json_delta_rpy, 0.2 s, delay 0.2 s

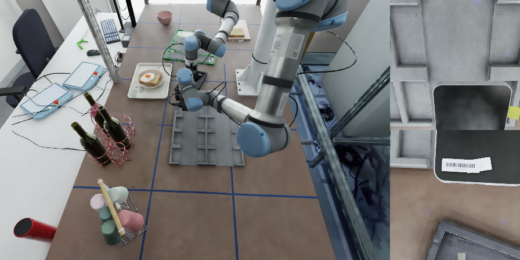R 435 89 53, 0 0 -100, 100 5 0, 7. L 444 279 86, -1 -35 -94, 100 -1 0, 76. Camera 369 1127 995, 3 -58 -82, -100 -4 -1

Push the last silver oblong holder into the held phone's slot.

{"right": {"position": {"x": -0.6, "y": 9.0, "z": 3.0}, "rotation": {"roll": -0.2, "pitch": -0.1, "yaw": -0.1}, "grip": 0.07}, "left": {"grip": 0.41}}
